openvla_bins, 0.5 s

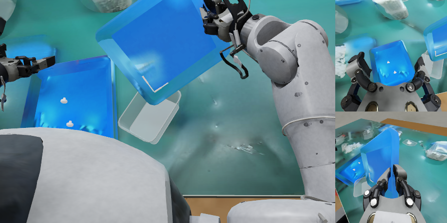R 80 -223 751, -56 -49 67, 78 -58 23, 6. L -332 -134 831, 30 -45 84, 95 12 -27, 121. Camera 858, -17 -43 -88

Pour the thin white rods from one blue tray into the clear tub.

98 166 79 183 154 115 0 128 128 128 128 128 128 255
